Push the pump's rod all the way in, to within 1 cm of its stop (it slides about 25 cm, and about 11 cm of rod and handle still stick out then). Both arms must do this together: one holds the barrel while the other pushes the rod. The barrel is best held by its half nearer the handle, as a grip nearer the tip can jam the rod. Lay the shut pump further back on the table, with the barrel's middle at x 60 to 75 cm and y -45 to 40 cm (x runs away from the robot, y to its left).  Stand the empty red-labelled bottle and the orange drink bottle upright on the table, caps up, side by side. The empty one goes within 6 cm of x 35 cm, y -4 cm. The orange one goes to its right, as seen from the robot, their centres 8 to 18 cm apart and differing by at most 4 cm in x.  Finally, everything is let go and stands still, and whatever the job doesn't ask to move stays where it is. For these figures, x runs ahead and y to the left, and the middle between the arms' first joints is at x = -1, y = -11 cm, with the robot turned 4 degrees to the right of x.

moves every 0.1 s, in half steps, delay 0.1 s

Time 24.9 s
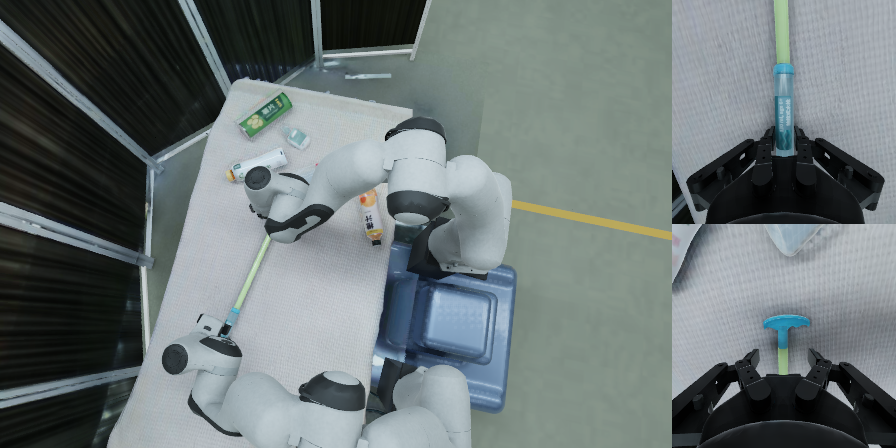C576 R445819332497600491593499463075e537683323 L406824237504599509592500461028e493692200

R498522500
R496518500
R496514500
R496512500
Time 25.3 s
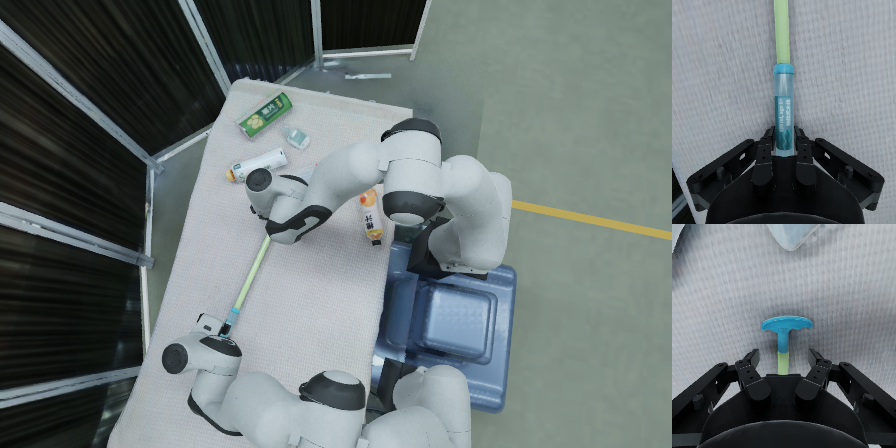C576 R445822332497600491593499463075e535685324 L405824237504600509592500460028e493693201

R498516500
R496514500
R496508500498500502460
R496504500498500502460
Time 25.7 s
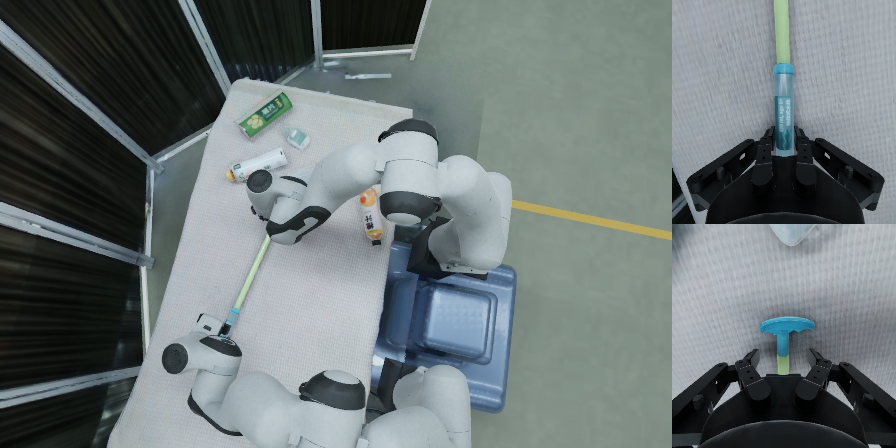C576 R445825332497600491593499463073e534686324 L405824237504600509592500461028e493693201

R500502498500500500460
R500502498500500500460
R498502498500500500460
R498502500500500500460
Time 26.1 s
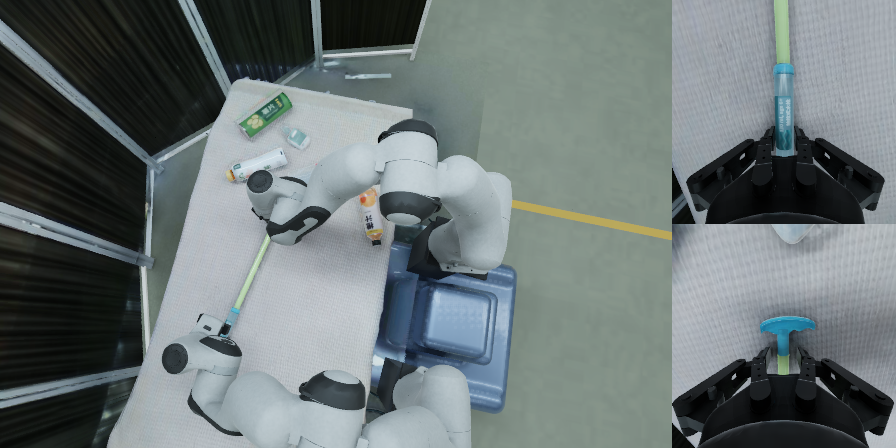C576 R444825331497600491593500463037e534686324 L405824237504600509592500461028e493693201

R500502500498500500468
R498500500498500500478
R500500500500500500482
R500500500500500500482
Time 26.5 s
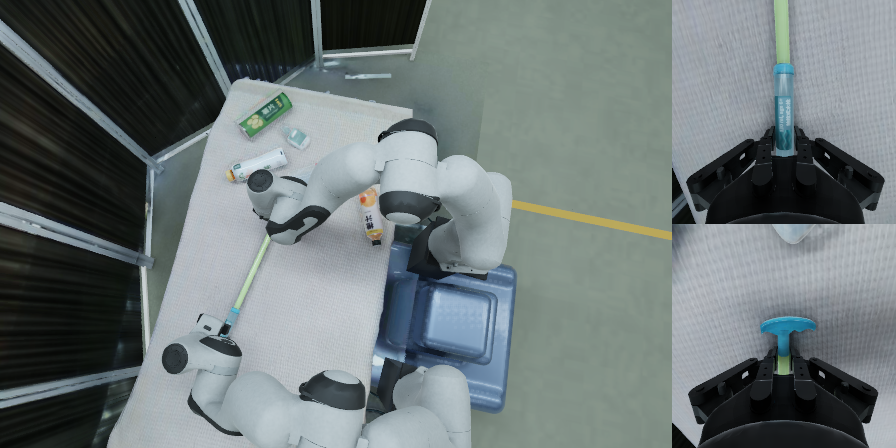C576 R444825332496600491593500463017e534687324 L405824237504600509592500461028e493693201

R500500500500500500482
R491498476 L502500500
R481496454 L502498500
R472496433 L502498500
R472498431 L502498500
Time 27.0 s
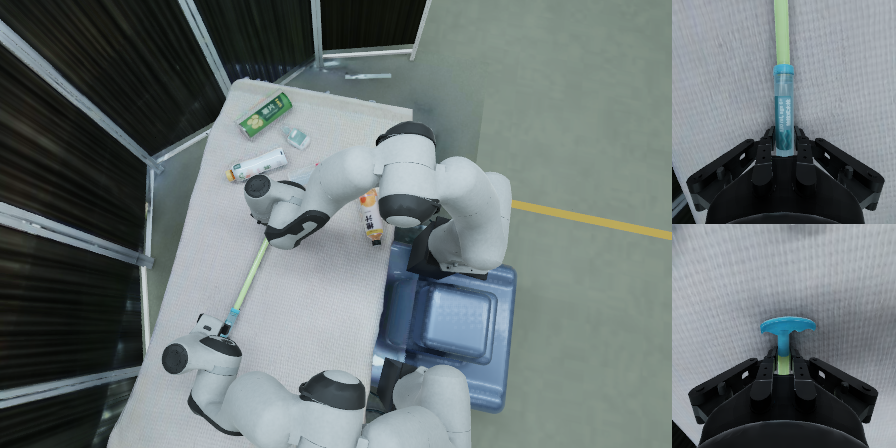C576 R442825326496600491593500463017e533687322 L405824237504600509592500461028e493693201

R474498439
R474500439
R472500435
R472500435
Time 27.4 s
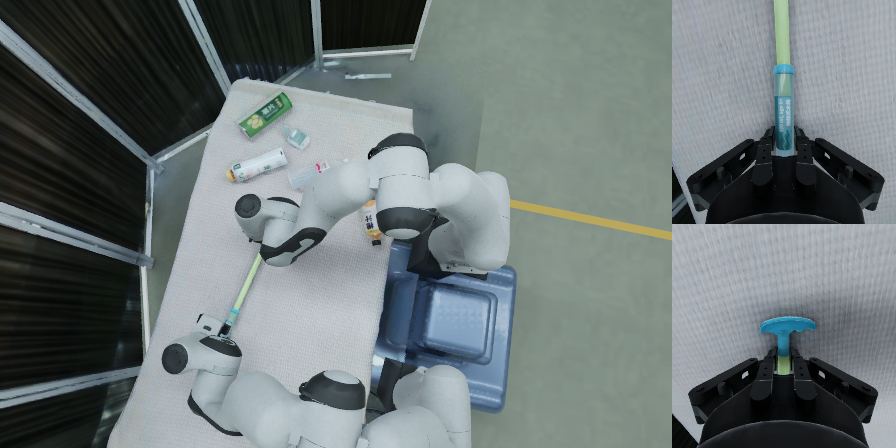C576 R437825312496600491593500463017e530689317 L405824236504600509592500461028e493692201

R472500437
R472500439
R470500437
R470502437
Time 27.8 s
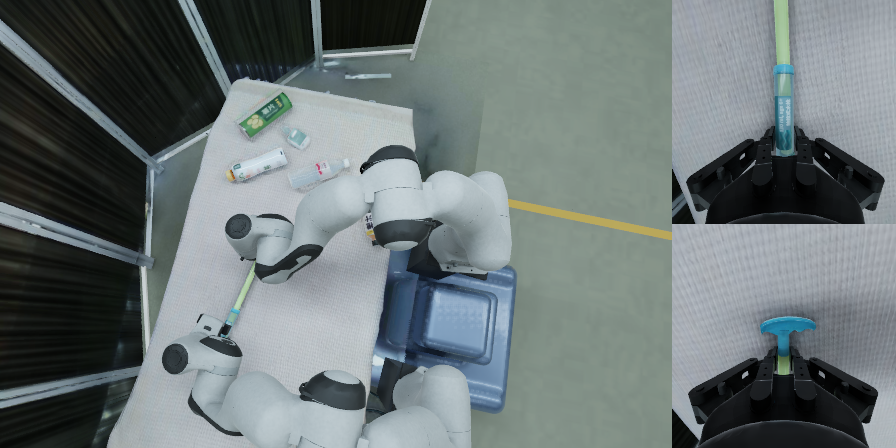C576 R431824299496600491593500463017e528693312 L406824236504600509592500461028e493692201

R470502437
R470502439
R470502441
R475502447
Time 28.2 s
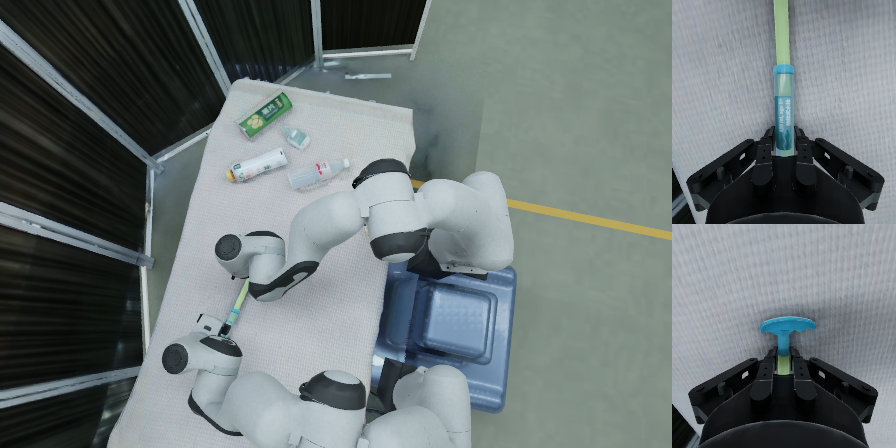C576 R425824284497599490593500463017e525697306 L406824237504600509592500461028e494692201

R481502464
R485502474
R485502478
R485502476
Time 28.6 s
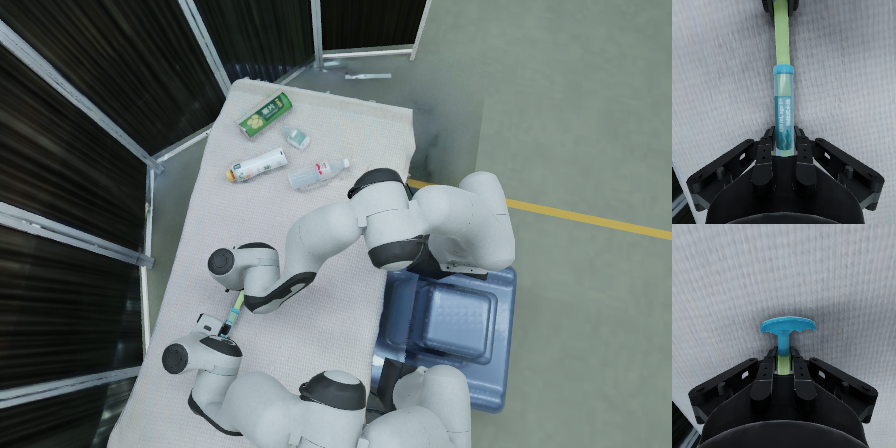C576 R423824277497599491593499463017e523700303 L406824237504600509592500461028e494692201

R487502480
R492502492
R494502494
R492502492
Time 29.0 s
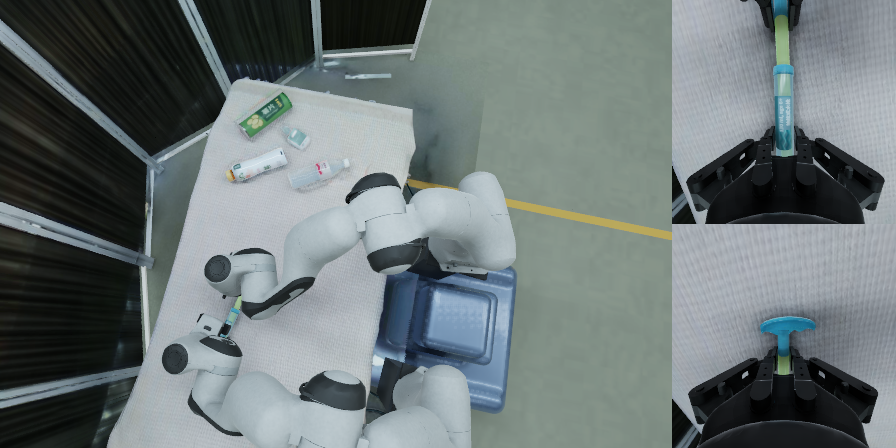C576 R421824274497599491593499463017e522702301 L406824237504600509592500461028e494692201

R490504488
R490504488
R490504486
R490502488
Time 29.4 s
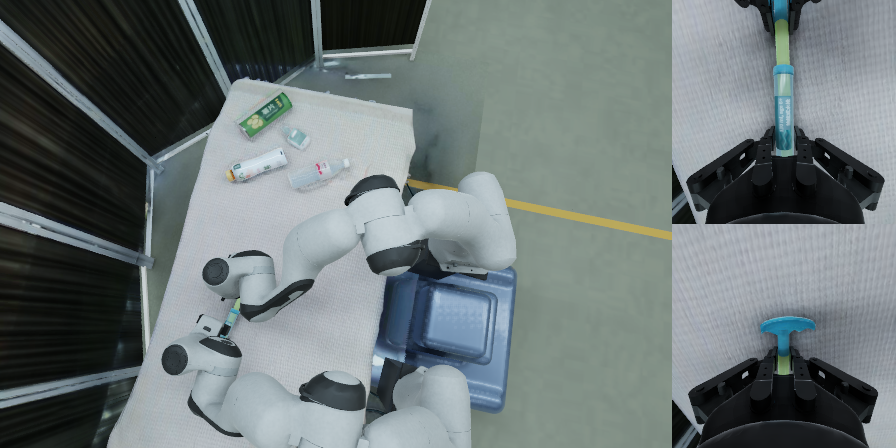C576 R420824272497600491593499463017e522703300 L405824236504600509592500461028e494692200

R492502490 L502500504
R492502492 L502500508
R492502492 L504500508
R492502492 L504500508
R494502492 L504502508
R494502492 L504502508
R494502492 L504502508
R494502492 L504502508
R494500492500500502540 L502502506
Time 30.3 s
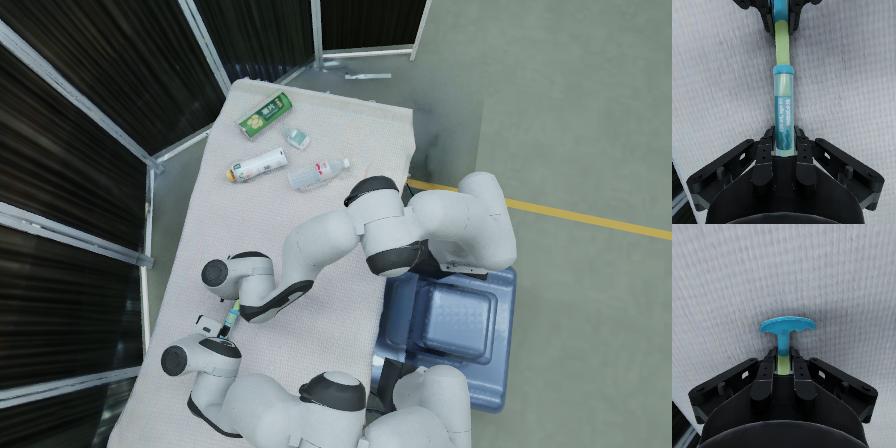C576 R420824272498600491593499463017e522703300 L405824236503600509592500461028e494692200

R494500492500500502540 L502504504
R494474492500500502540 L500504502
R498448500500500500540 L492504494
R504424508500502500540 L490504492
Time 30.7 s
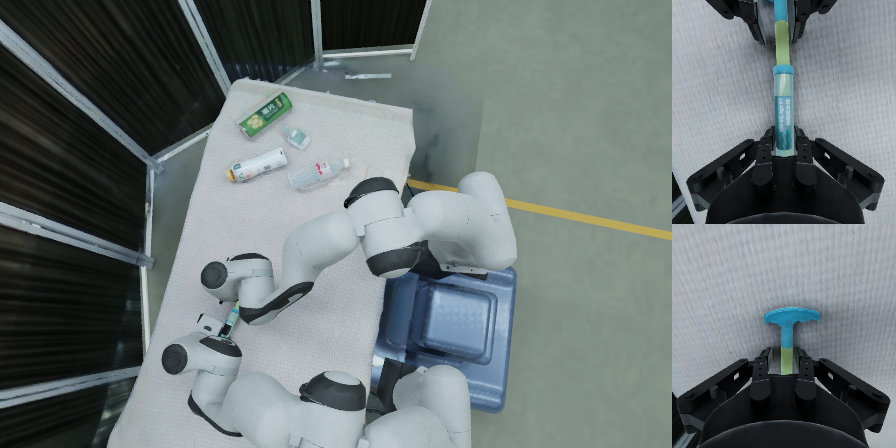C576 R419822270496600491593500463041e522702300 L406824236505599509592499460028e494692200

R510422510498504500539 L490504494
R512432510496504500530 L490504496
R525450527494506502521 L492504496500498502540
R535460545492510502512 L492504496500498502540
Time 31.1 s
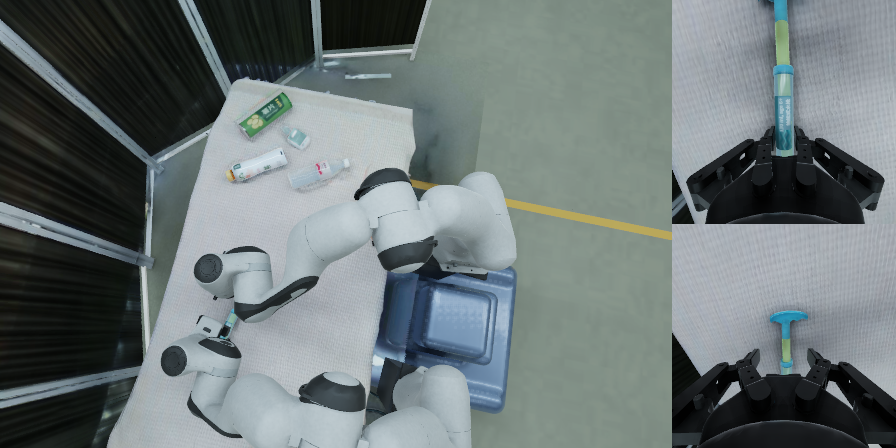C576 R420805273495599489591500459082e529692302 L406824235505599509592500460028e494692200

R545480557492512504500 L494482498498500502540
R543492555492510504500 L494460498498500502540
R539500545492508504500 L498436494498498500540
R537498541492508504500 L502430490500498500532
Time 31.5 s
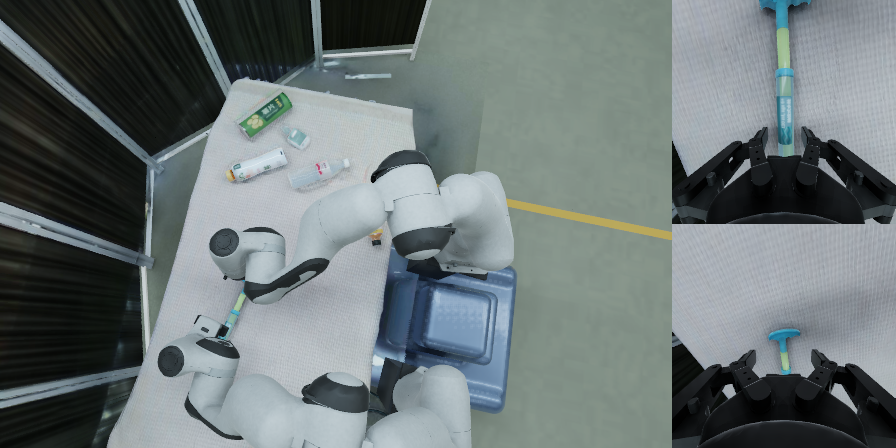C576 R428803283492599485588500452085e535684307 L405818235504600509592500460057e496690200

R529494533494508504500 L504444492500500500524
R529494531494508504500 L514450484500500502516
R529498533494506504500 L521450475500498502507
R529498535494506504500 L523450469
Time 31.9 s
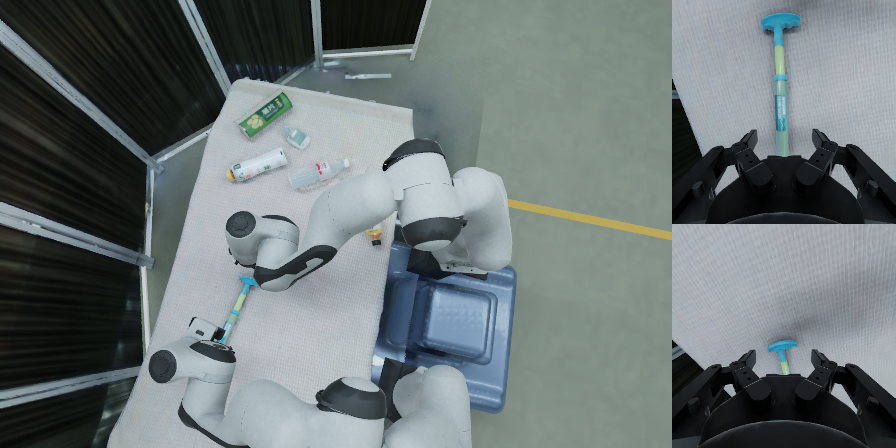C576 R433802291489598482585500447085e540680311 L407805233504600509592500460085e503682199

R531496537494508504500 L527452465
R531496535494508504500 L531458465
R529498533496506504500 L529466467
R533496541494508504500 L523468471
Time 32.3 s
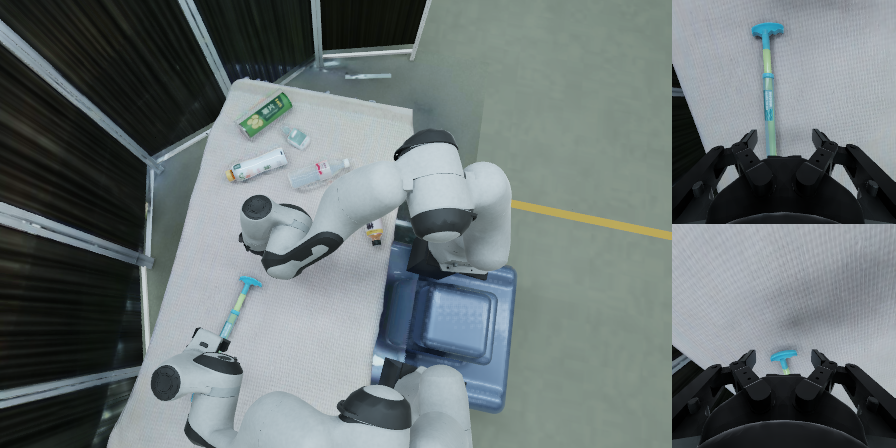C576 R439802299485597479581500442085e544676314 L414795226504600509592500461085e512675196

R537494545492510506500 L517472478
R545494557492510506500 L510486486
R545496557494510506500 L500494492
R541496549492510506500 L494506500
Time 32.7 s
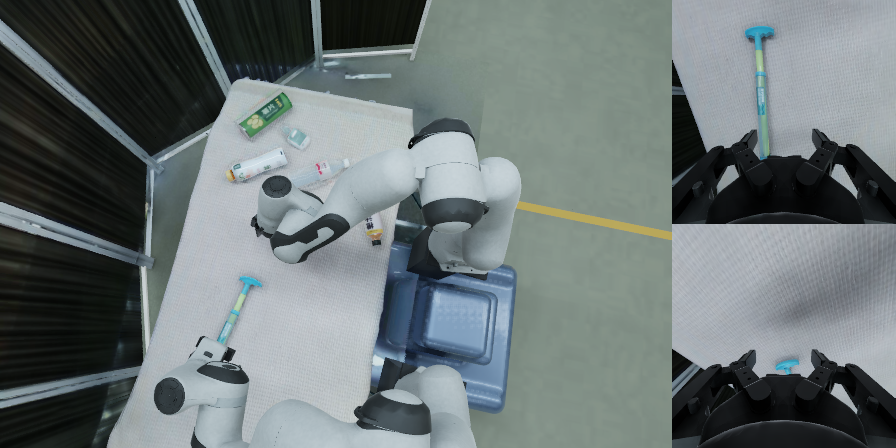C576 R446801310480595476576500436085e550672317 L418790222504600509592500461085e518671195

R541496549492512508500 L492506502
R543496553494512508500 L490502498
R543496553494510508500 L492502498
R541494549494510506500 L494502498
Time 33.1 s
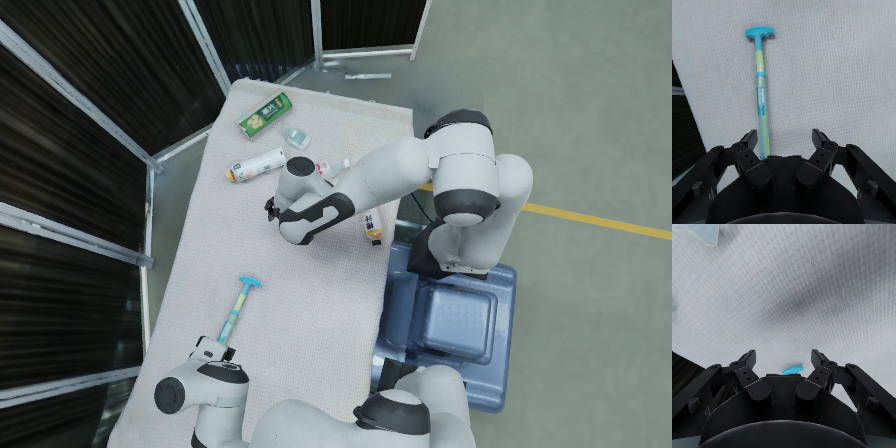C576 R454801321473593473570500429085e556669320 L418790223504600509592500461085e518671195

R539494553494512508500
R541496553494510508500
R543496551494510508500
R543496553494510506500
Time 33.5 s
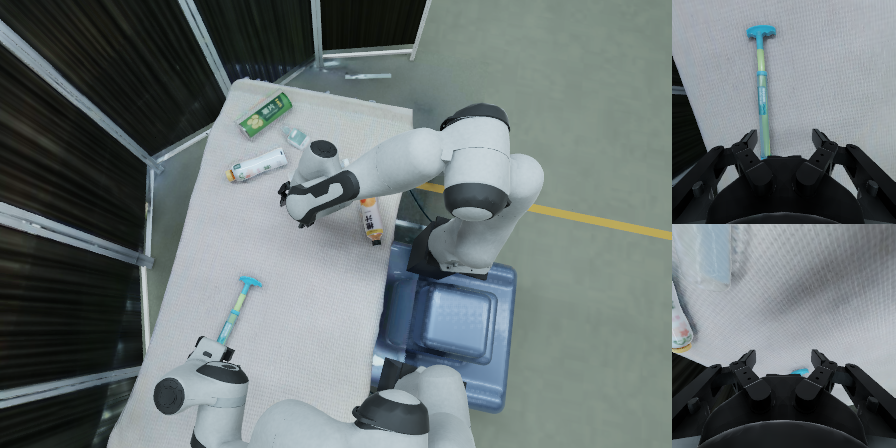C576 R462800332466590472564500423085e562667321 L417791222504600509592500461085e517671195

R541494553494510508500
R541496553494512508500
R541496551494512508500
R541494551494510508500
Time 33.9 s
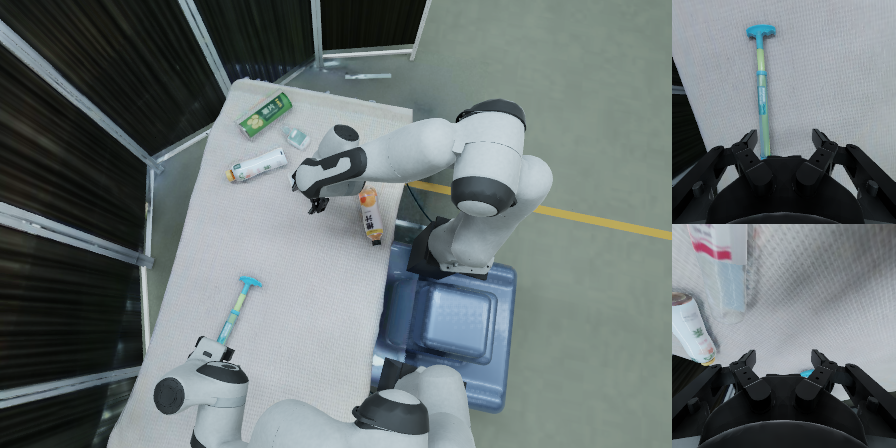C576 R470800344459587472556500417085e566665323 L417791222504600509592500461085e517671195

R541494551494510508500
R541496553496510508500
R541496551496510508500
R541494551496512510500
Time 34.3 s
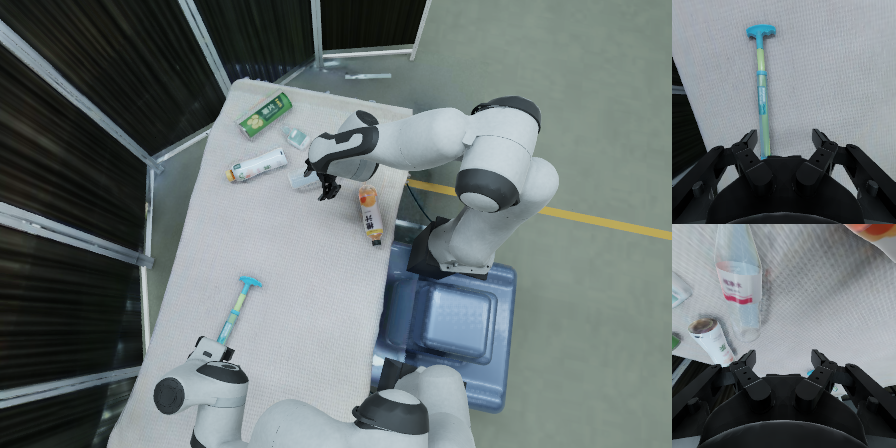C576 R479799355452584473549500413085e570664324 L417791222503600509592500461085e517671195

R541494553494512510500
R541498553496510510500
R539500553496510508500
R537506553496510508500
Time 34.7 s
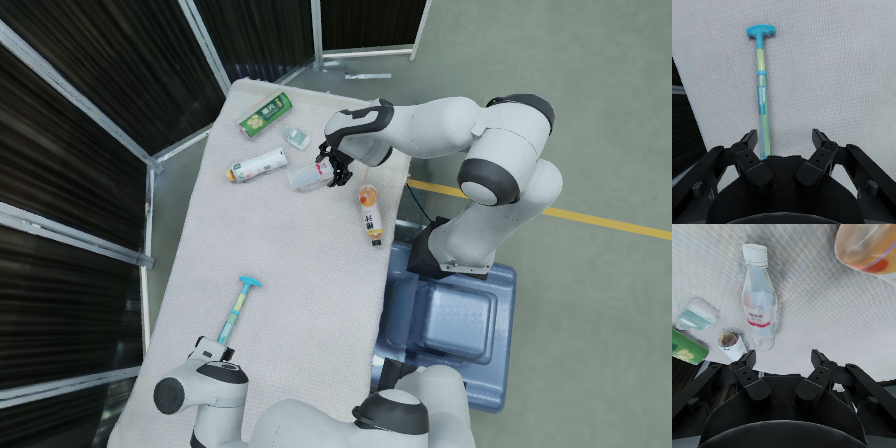C576 R487799367445580475541500409085e573664326 L417791222503600509592500461085e517671195

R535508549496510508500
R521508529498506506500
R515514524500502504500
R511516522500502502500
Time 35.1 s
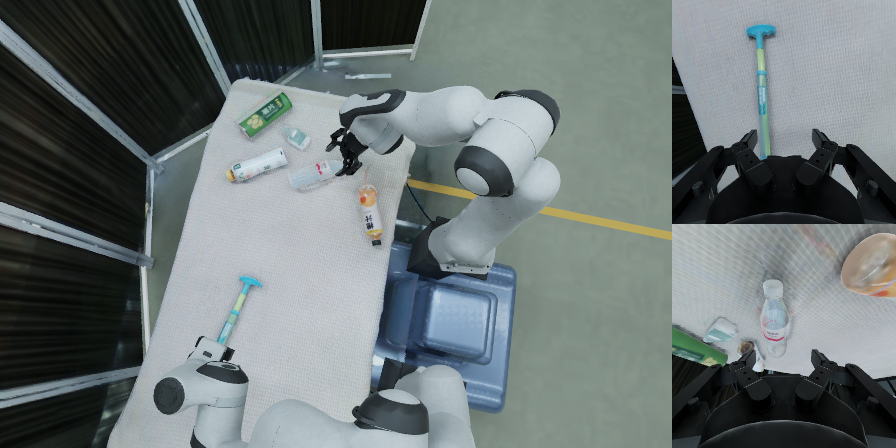C576 R493800375440577477536500407085e574664330 L417791222503600509592500461085e517671195

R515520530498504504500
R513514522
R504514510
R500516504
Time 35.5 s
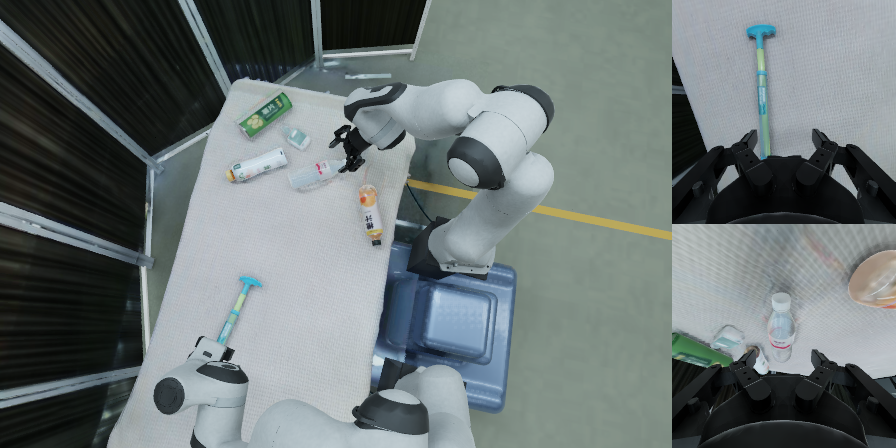C576 R495804380438575478534500406085e572666333 L417791222503600509592500461085e517671195

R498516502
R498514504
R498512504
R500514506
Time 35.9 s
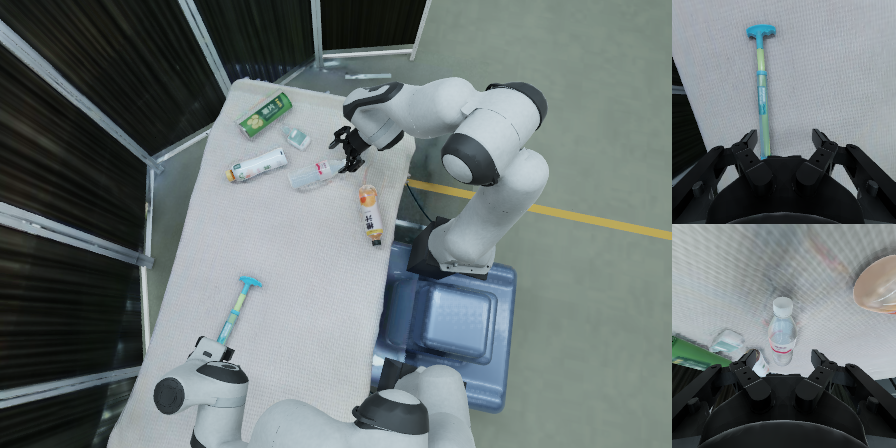C576 R495807381438575477534500406085e570667336 L417791222503600509592500461085e517671195

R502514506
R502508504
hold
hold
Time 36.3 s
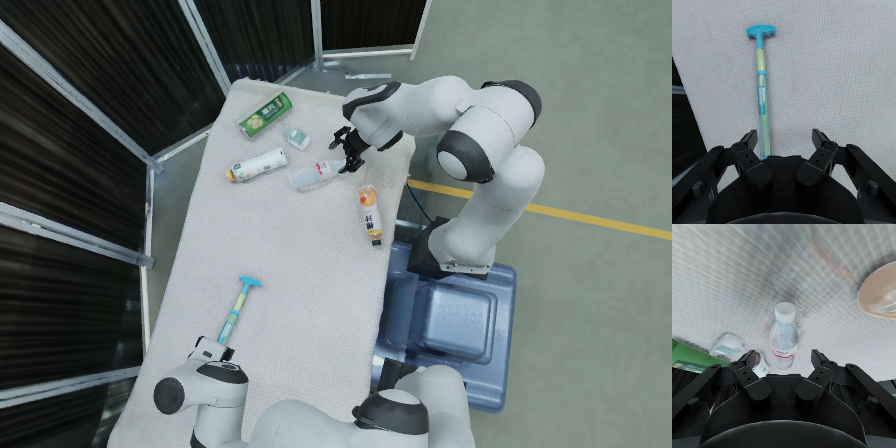C576 R495809382438575477534500406085e568668337 L417791222503600509592500461085e517671195

hold
R486512494
R474526489
R464540485
R468540489
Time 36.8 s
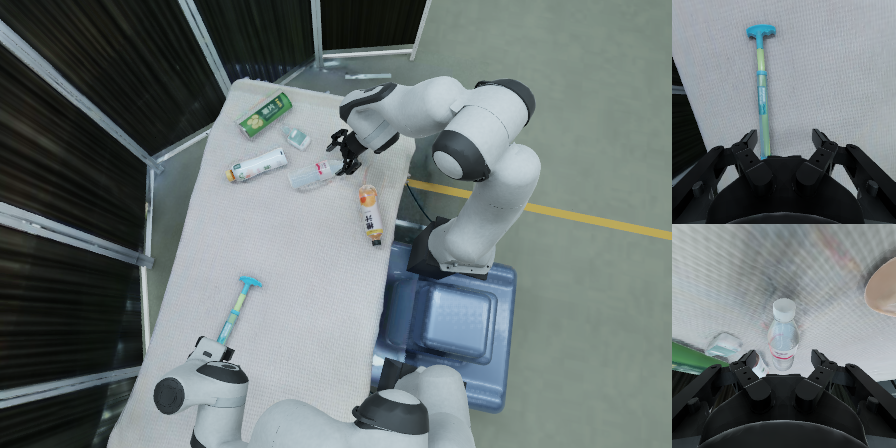C576 R492812380438575477534499406085e565669339 L417791222503600509592500461085e517671195

R476526495
R482520496
R484518496
R486520494
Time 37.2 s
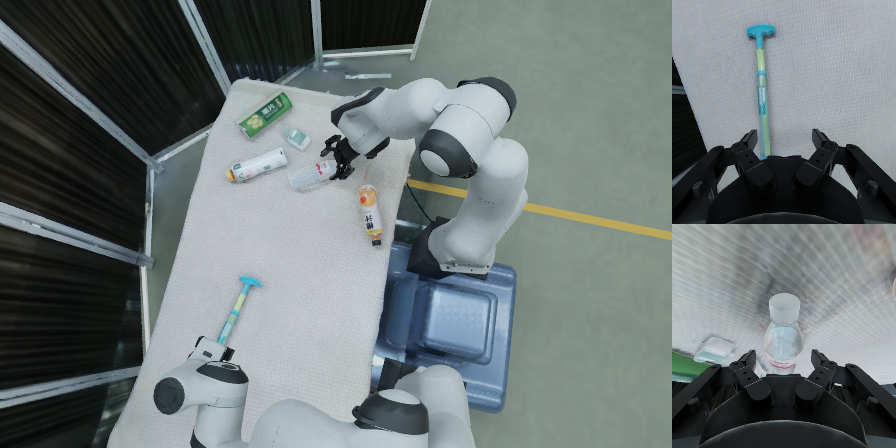C576 R487817378438575477534500406085e560673342 L417791222503600509592500461085e517671195

R492512498
R494508500
R492508500
R490514496
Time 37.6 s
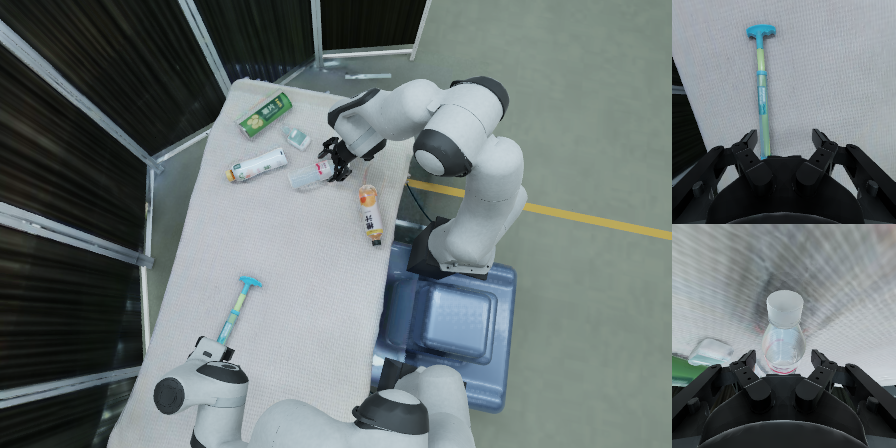C576 R485820378438575477534500406085e558675343 L417791222503600509592500461085e517671195

R490516496
R494508498
R496504500502502500460
R498504500502502500460
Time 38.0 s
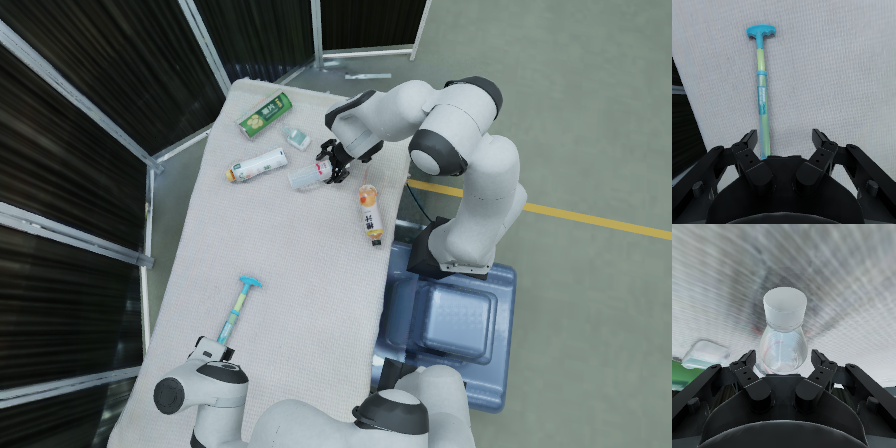C576 R484822377438575477534500406083e556676344 L417791222503600509592500461085e517671195

R498504498502500500460
R500502498500500500460
R500500502500500500460
R500500500500500500460
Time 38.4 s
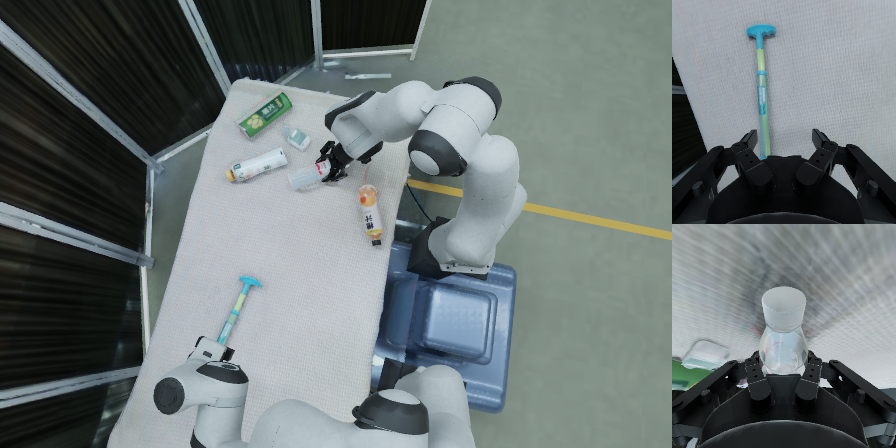C576 R483822377438575478533500406056e555676344 L417791222503600509592500461085e517671195

R500502500500500500460
R500502500500500500460
R500478484500498498490
R499456468
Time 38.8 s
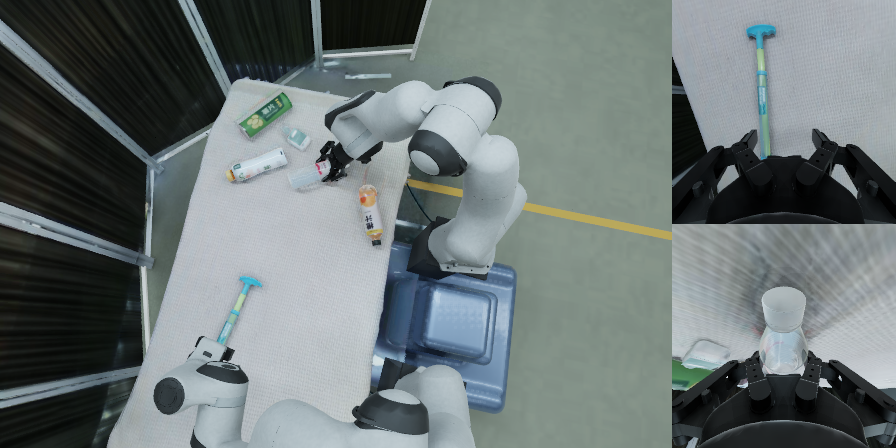C576 R483822377438575478534500406056e556675343 L417791222503600509592500461085e517671195

R501430450506486488490
R503426446509476478490
R501434448511472472490
R501444450511472476490
